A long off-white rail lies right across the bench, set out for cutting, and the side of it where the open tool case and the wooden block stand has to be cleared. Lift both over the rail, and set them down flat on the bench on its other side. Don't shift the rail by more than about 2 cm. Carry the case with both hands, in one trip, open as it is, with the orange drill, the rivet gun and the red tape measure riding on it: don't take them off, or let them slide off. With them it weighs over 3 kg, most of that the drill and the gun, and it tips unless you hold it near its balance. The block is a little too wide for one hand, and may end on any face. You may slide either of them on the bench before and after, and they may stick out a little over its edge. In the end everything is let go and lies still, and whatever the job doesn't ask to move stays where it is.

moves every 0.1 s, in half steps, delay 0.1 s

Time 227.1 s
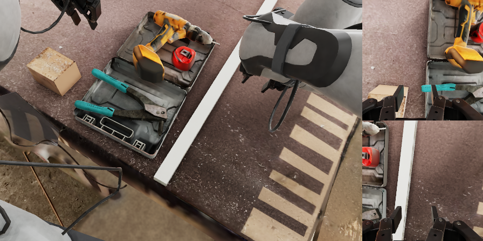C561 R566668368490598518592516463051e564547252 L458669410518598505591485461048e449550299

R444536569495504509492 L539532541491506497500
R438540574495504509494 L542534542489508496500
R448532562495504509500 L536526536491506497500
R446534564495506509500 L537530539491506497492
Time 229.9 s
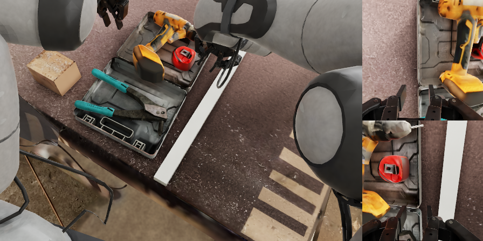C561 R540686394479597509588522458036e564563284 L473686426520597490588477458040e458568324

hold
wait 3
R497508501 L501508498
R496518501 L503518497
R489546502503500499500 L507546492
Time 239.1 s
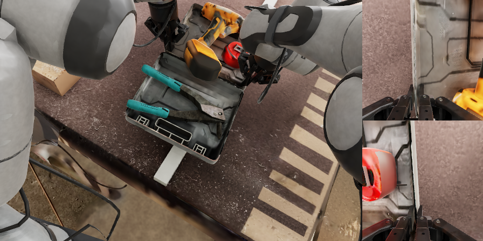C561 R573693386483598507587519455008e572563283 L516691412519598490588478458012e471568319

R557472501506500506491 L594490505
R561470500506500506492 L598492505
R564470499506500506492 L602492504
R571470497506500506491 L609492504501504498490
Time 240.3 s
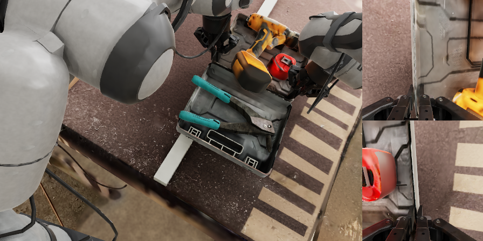C561 R607694378483598508586519452008e582563280 L551691405519598489587479455012e483575318

R559474508506496508492 L594496510
R565476508506496508492 L600498510
R569480509506496508491 L604500511501500498490
R575482509506496508491 L611502511
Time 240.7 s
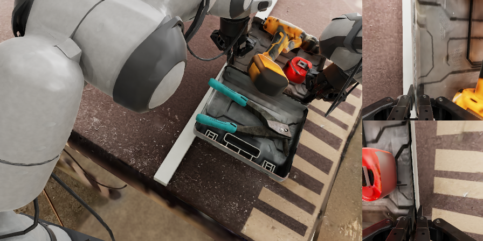C561 R618692375483598508586519452008e586563279 L563690403518598488587478455011e488579319

R584488508506496508492 L619508510
R588494508506496508492 L624514508501500496490
R566496512506496508491 L600514512
R550510515506496508492 L586530515
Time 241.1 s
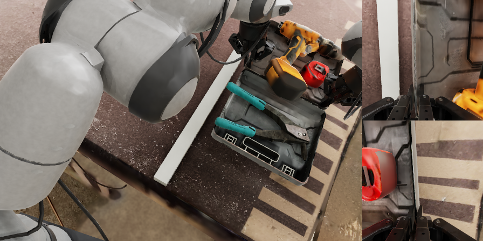C561 R631693372483598508585519451008e590565279 L576690400518598488586479454011e493586319

R536524519506496508492 L572542519
R520540522506496508492 L554560521
R508554524506496508491 L543572523
R503540527506496506491 L536556523
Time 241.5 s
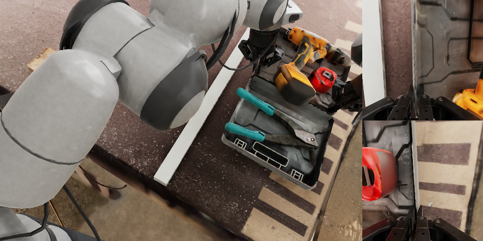C561 R638698370483598507585519451008e594569281 L582696399517598487586479454011e496593321

R501534528508496507491 L534550525
R502526530509496505491 L533544526505498493490
R502520530509496505491 L533540526505498493490
R500520530509496505491 L531538526505498493490
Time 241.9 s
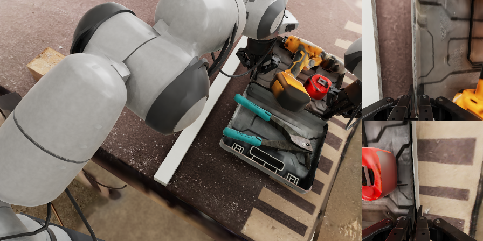C561 R638706370482598506585519451008e596573284 L583704399516598487586480454011e498598322

R501510528509496505491 L529528525505498493490
R501508528509496505491 L527526524505498493490
R501506526509496505492 L527524524505498491490
R500500525509496503492 L527518524505498491490
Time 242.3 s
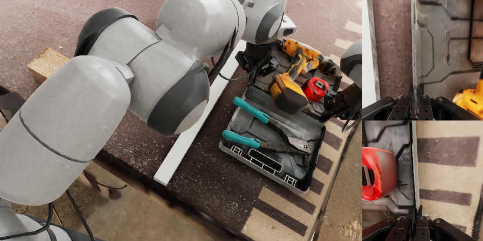C561 R638710370482598506585519451008e597575286 L583708399516598487586480454011e499601323

R502500524509496505492 L526518524503498491490
R501502522509498505492 L523520525503500492490
R503504522509498505492 L521520524503500492490
R503504520509498505492 L520522526503500492490
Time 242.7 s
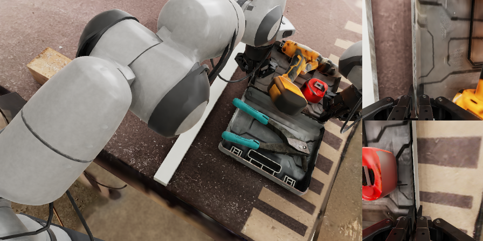C561 R638712371482598507585519451008e597576286 L583710399516598487586480454011e499602323

R505504521509498505491 L519522526503498492490
R504508518509498505491 L517524525503498492490
R504506518509498505491 L517520525503498492490
R503504516506498506491 L517518525503498492490
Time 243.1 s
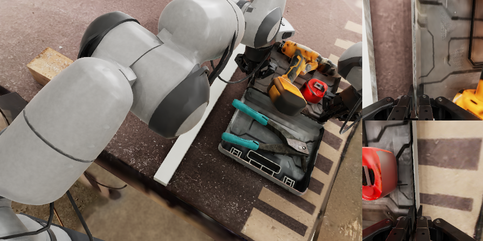C561 R639713371482598507586519452009e597576287 L583711400516598487586480454011e499603323

R503504516506498506491 L517516525503498492490
R503502516506500506491 L515514524503500492490
R503502516506500506491 L515514524503500492490
R503502516506500506491 L515512524503500492490
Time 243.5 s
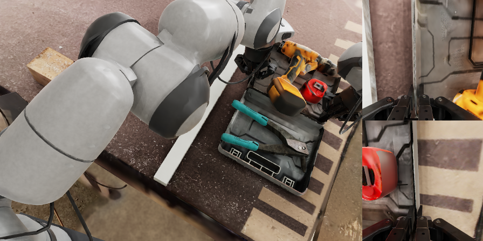C561 R639713371482598508586519452009e597577287 L583712400516598487586480454011e499604323

R502500513506500506491 L515510522503498492490
R500500511504500506491 L514506520502500494490
R500502506 L512502515
L509500510
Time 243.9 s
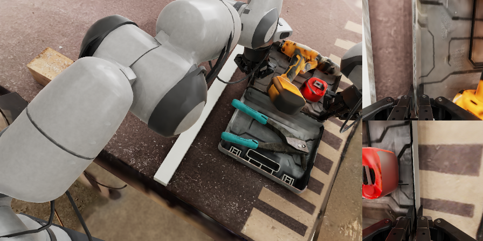C561 R639713373480598510585522452010e599578287 L584713402518597487586478454010e499606325

R496502499 L507500505
R493502495
R494502494
R492502493
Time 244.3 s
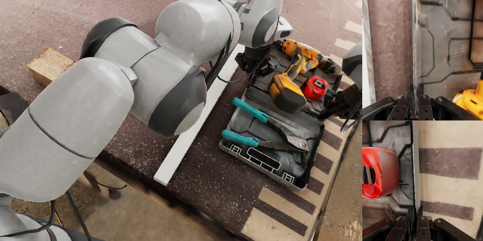C561 R640713374480597511585523452010e599578287 L585713403519597488586478454011e499607325

R492502493
R491506484498498499526 L489506494500498500526
R488512474498498499526 L478512490500498500526
R486514468498498499525 L470516487500498500525
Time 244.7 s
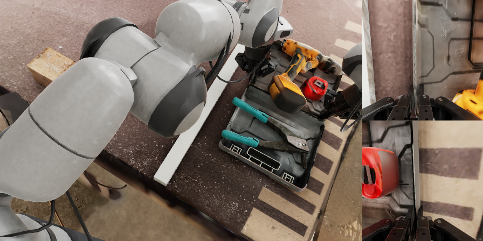C561 R640713374480597512585523452015e599578287 L586712403520597489586477454016e499607325

R491524454496496499516 L450532478499500504516
R500524447494496498506 L441536475495500507506
R507520445492498497500 L438532472495502509500
R513498445493498495500 L437508476494502511500
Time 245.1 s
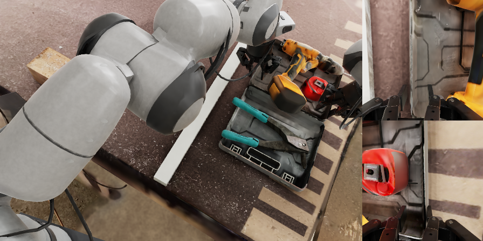C561 R638710375478597513584526453036e598576286 L587709405524597491585475454037e498604325

R517478447493498495500 L435486479495502509500
R521456446493496495500 L428466483494504511500
R524442443493496495500 L418454486494504511500
R526424439491498495500 L401438491492504512500
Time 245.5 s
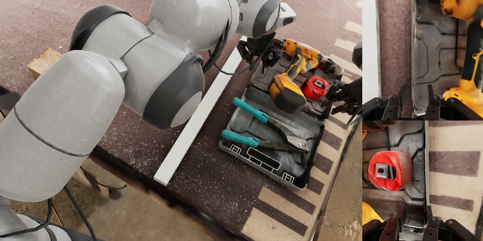C561 R639702375477596514584527453036e598572283 L586701407525596492585474454037e496599325

R525414435489498494500 L387428496491504514500
R494436439489498494500 L367448491489504513500
R467464444489498494500 L357474486489504513500
R444492448489500496500 L351500477489502513500
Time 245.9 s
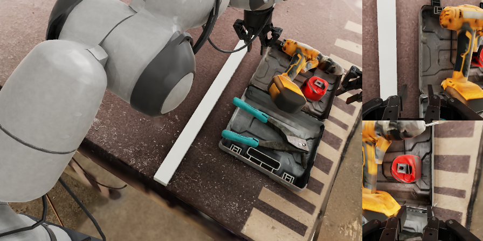C561 R639684373475596515584529455036e594565276 L579685412526596492585473454037e491590324

R427518455488502498500 L355524466487502512500
R417534460488504498500 L360538459486502510500
R413540465490506499500 L364544454485502507500
R440542466491506497500 L386544456487502508500
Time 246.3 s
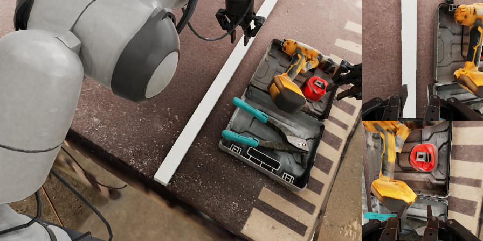C561 R627679372473595514584531456036e589560273 L565680413526596490585472454037e484582324

R443542469493506495493 L388542456489502507493
R444540474495508496493 L388542456489502507493
R432540476495508496500 L381542458490502505495
R449540476496508494500 L395540461490500505500
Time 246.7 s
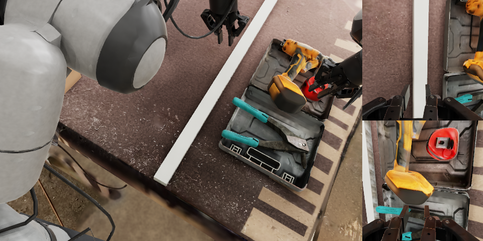C561 R614680372469594512583533456029e586558272 L554681412526596487584471455029e480577323

R447540477494508494500 L392540462490500505500
R443540476496508494500 L391540461490500505500
R433540479496508494500 L382540461490500503500
R453540477496508492500 L398540460490500503500
